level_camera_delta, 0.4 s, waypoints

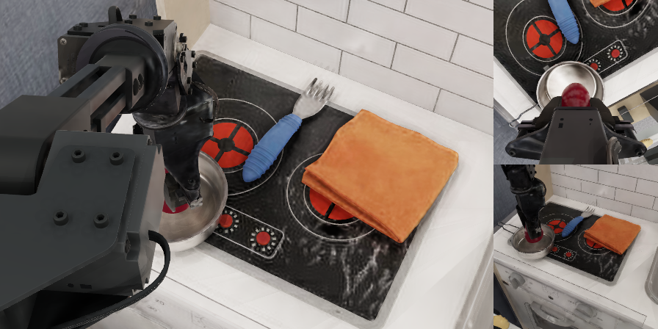R -63 543 337, -1 100 -1, 49 -1 -87, 36. Camera 607, 0 84 54, 100 0 0

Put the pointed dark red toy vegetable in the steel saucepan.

R498500500502500500464
